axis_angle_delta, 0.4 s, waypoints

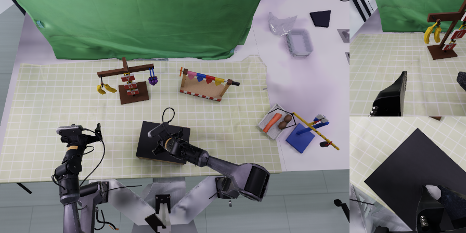R 201 -9 128, 30 22 -93, 57 -82 -1, 24. L 255 313 192, 82 0 -57, 0 -100 1, 96. Camera 22 1 1045, 30 -7 -95, -4 -100 6

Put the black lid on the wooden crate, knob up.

right position: 0.3 0.3 0.3; rotation: 0.43 -0.82 0.38 1.5; gripper: 1.3
left position: 0.0 0.0 0.0; gripper: 9.7
